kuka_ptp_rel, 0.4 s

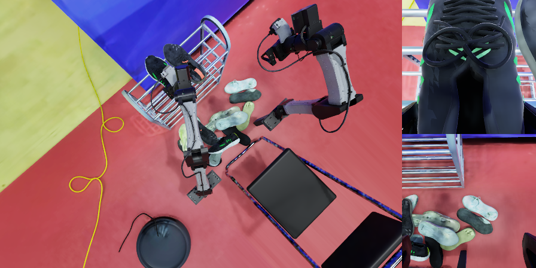R joints -13 76 97 -83 -7 -11, 276 -354 721, 48 0 -88, 0 -100 0, 98. L joints -34 133 128 -50 -22 -28, 516 37 582, 66 1 -75, 2 -100 0, 85. Camera 193 150 1432, 4 -4 -100, -70 -72 0

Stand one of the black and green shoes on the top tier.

L: PTP_REL {A1 0.19, A2 -0.59, A3 -0.85, A4 0.78, A5 0.48, A6 0.10}
L: GRIP(98.2)
